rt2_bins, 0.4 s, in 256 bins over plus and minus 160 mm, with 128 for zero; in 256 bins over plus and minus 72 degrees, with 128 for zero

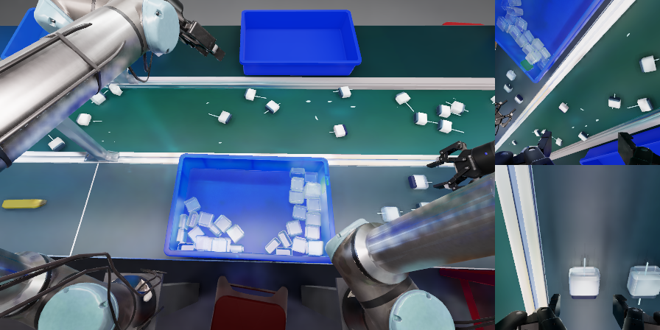R 365 -554 62, 0 43 -90, -100 0 0, 62. L 570 90 326, 0 -64 -77, 69 56 -46, 75. Camera 74 -7 765, 41 2 -91, 2 -100 -1

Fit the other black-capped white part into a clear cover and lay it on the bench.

0 128 128 128 128 128 128 74 110 87 92 142 141 137 34
